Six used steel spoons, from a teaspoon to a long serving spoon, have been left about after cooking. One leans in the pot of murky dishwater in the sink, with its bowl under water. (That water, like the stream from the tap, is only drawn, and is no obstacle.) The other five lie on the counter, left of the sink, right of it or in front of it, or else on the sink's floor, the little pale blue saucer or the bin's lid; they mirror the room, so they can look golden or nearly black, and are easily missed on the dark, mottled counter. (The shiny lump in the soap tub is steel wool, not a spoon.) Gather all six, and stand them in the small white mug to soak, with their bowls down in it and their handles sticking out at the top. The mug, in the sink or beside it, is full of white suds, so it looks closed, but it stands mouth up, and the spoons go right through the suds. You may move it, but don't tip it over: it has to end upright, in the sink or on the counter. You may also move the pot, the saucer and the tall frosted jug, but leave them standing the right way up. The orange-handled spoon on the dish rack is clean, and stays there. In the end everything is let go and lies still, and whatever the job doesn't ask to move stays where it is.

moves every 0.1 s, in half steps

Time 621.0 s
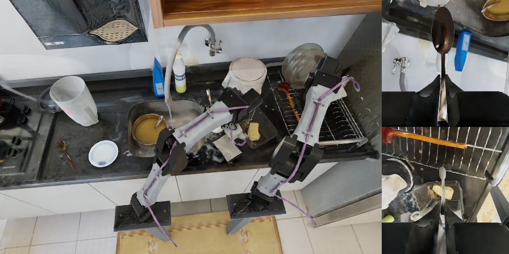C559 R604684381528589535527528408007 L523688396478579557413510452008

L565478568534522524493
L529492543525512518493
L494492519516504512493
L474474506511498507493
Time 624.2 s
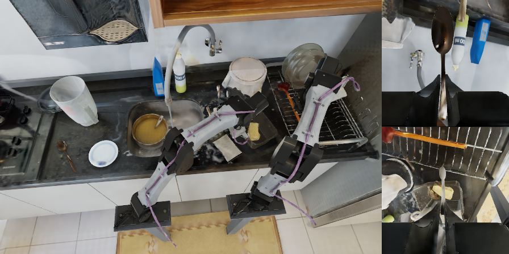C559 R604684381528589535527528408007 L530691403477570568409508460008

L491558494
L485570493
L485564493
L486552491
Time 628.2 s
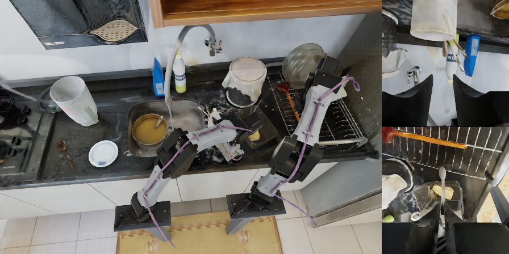C559 R604684381528589535527528408007 L526706394475571565408504461033

L483340455523496472500
L468380452518490467500
L455424453514484466500
L437486461506476464500
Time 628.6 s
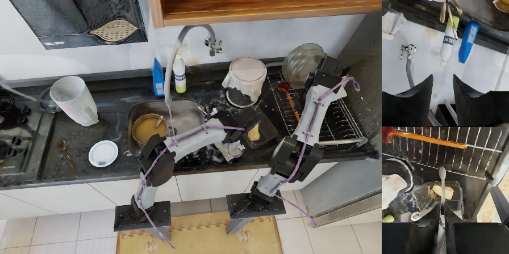C559 R604684381528589535527528408007 L521688388482569570411520459033

L429528468501472461500
L416568473496466452500
L400590478494460443500
L397606483491456441500
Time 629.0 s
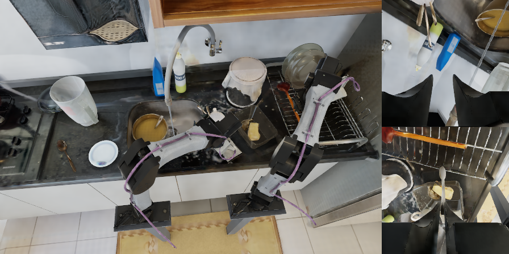C559 R604684381528589535527528408007 L504699384488572568428541444033

L401618484489456440500
L410626490487456440500
L414632491486456442500
L418632498487456440500
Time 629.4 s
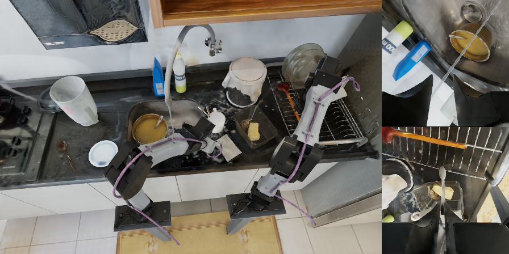C559 R604684381528589535527528408007 L486720384495577564459557429033

L422632501487456440500
L426624508487458440500
L432624511485458439500
L434622518481462440500
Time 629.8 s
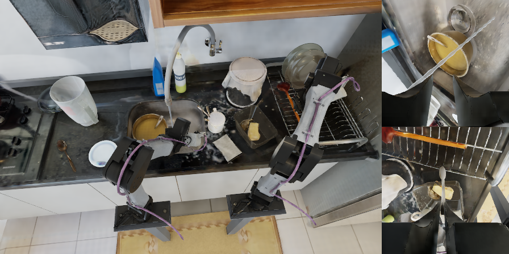C559 R604684381528589535527528408007 L469738389502577564498564423033

L440612521479464440500
L450586542480464436500
L461568557480464432500
L479536585487462431500
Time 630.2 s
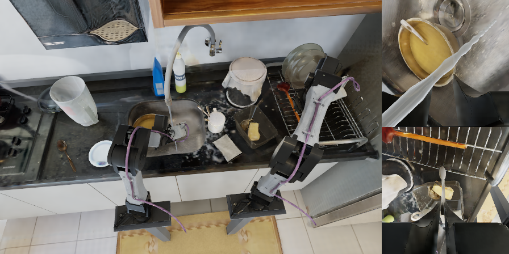C559 R604684381528589535527528408007 L454753394510582557534551421033

L490512606491460430500
L502504611489460430500
L504506612487460431500
L507510606484460433500
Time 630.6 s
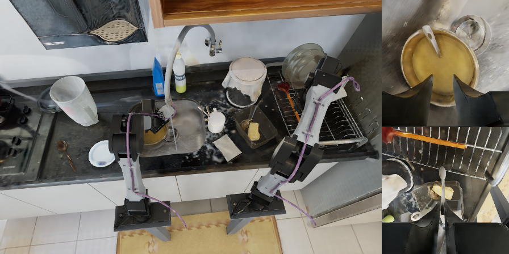C559 R604684381528589535527528408007 L450755412522580556564532430033

L510512603484460435500
L515524589486466442500
L517536578489470450500
L521558542489482465500
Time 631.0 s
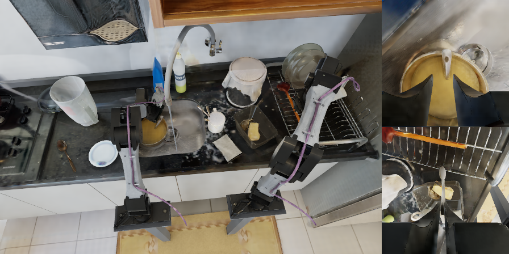C559 R604684381528589535527528408007 L449759425530576557581511443033

L524574513493492478500
L520556502495498487500
L516534500494500490500
L515520499495500493500
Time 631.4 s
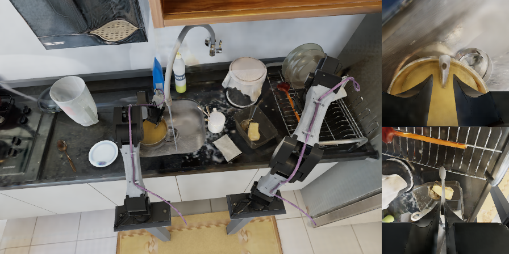C559 R604684381528589535527528408007 L450766426533575557583506445033

L512516501497500493500
L512516501495500493500
L513516499495500493500
L510514500497500495500
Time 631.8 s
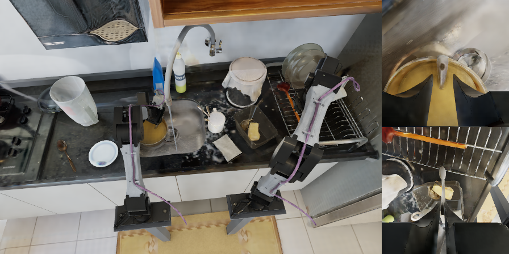C559 R604684381528589535527528408007 L451767426534576556583504445033

L507506504
L505498507
L503494507
L501496504
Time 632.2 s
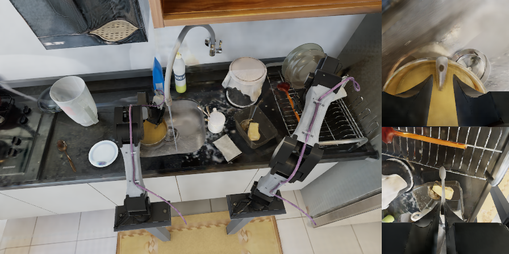C559 R604684381528589535527528408007 L451768426535575556583503445033

hold
hold
L499506504500506500500
L499516506500512500500
L501524504500512500500
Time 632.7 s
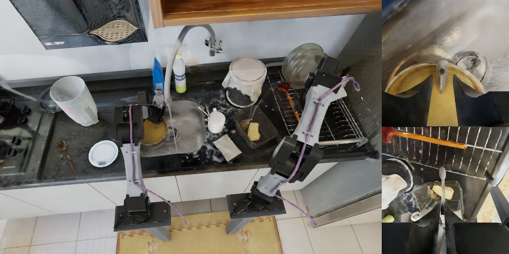C559 R604684381528589535527528408007 L452768428536575556583502444033

L501530496500510502500
L497528495500506502500
L496522499
L496512501
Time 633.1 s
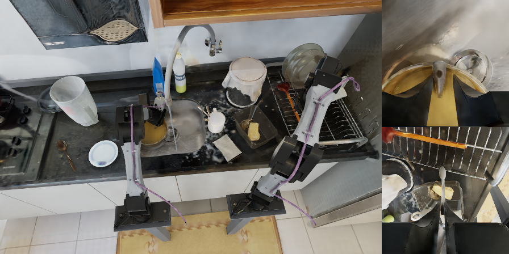C559 R604684381528589535527528408007 L452773427538575554581501441033

L496504501
L495500503503502503467
L495500503503502503467
L496502501502502502484
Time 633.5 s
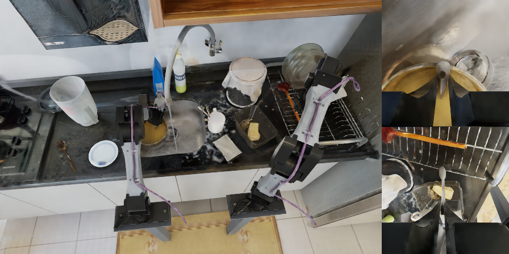C559 R604684381528589535527528408007 L452773427538575554581501441017

L494502499502502502484
L496502501502502502484
L496502499
L496502499
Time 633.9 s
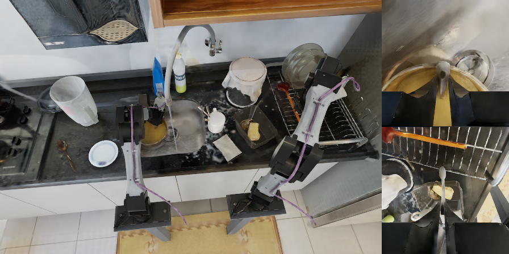C559 R604684381528589535527528408007 L452773427538575554580503440017

L497502497
L497502497
L497502497
hold
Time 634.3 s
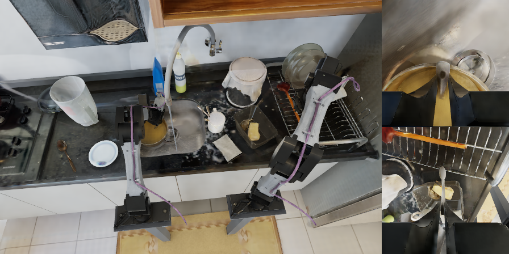C559 R604684381528589535527528408007 L452773427538575554580503440017

hold
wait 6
L499482496
L497462493496500499490
L505422503502500498490
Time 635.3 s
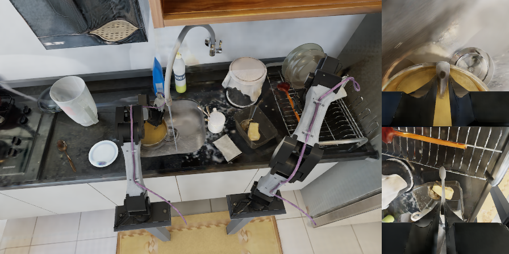C559 R604684381528589535527528408007 L452773425538577552580501440017

L512380521513498499490
L512344527525494497490
L512322521527490498490
L505316495526484495490
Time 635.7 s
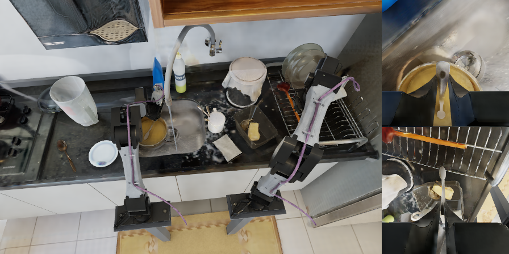C559 R604684381528589535527528408007 L452755427537572559582505442017

L497320475524478495490
L489328450520472494490
L483332441520468494490
L481336430520466494490
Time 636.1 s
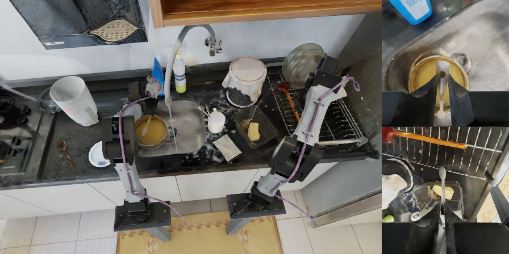C559 R604684381528589535527528408007 L451729419532564570587509452017

L474340424520464494490
L470346415522460493490
L471350411522458493490
L481352403525458491490
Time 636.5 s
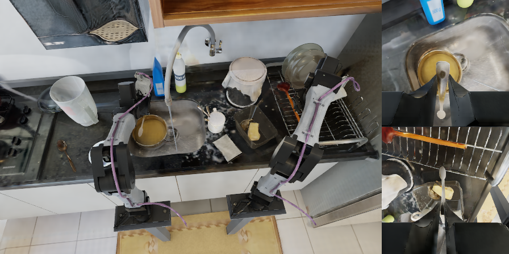C559 R604684381528589535527528408007 L447705406520555581594511469017

L490352399528458492490
L511358396530460492490
L529362398532460495490
L552376405532466495490
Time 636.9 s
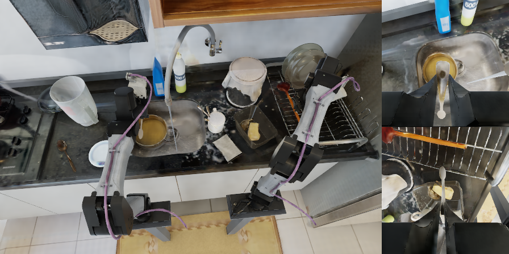C559 R604684381528589535527528408007 L452681389508539592598513486017

L557386410532464495490
L558402425530466494490
L555404437530464494490
L553404455530464492490
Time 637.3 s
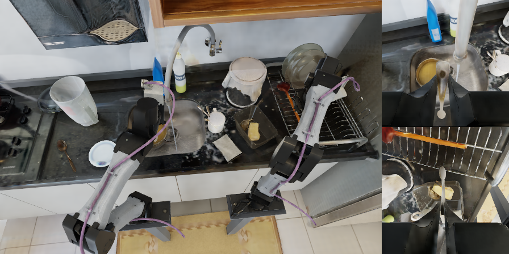C559 R604684381528589535527528408007 L469669378504527596599514492017

L555402463533464491490
L568416491531462491490
L585430515531460489490
L592448547529458488490
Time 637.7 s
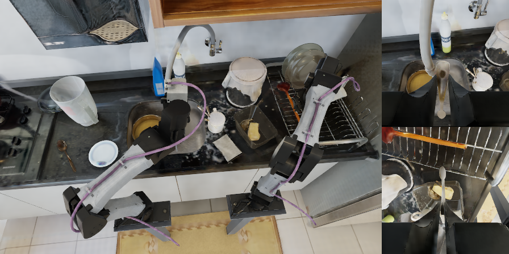C559 R604684381528589535527528408007 L488658379496512599599511503017

L594468566523456489490
L587480577521458490490
L588478581523460487490
L584484580523464487490
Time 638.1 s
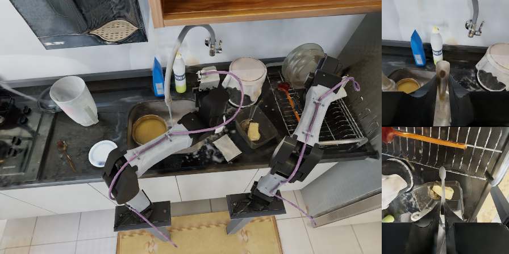C559 R604684381528589535527528408007 L508659396479502598598504521017

L585494578521466490490
L570508565513472497490
L558520550508476502490
L532524522506482501490
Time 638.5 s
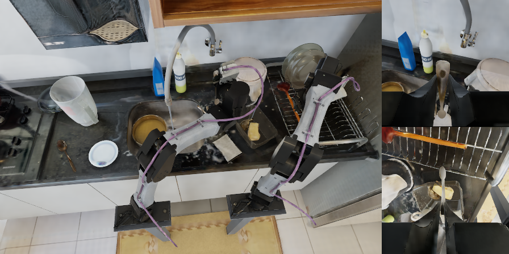C559 R604684381528589535527528408007 L521665409466495594594498534017

L510524500504488499490
L499508487502494498490
L497502485
L501500486
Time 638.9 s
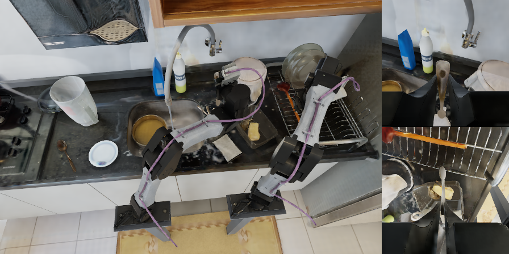C559 R604684381528589535527528408007 L521668410463493593593497537017

L501496486
L501496486
L501496486
L501494488
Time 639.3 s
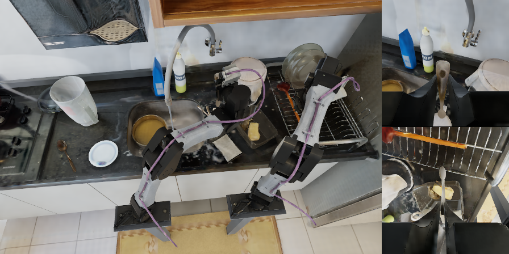C559 R604684381528589535527528408007 L522669410463494593593498537017

L500490492
L497490495
L497490497
L497490497
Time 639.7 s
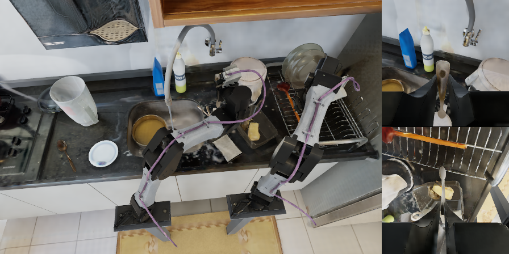C559 R604684381528589535527528408007 L522669409463494592593498537017

L498490498
L498490498
L498490498
L498490498
L498494498
hold
